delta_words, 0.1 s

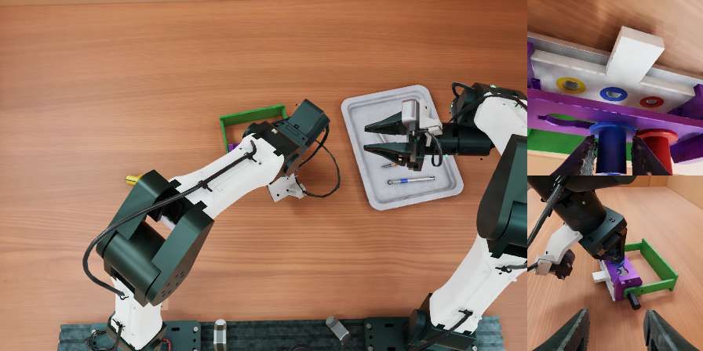R 181 744 326, -97 22 12, 12 -1 99, 32. L -21 834 346, -21 86 46, -89 3 -46, 20. Camera 892, -2 95 33, 100 2 0

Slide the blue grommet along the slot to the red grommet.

R right 0 open 1 L left 9 up 5 near 3 tipleft 1 close 1
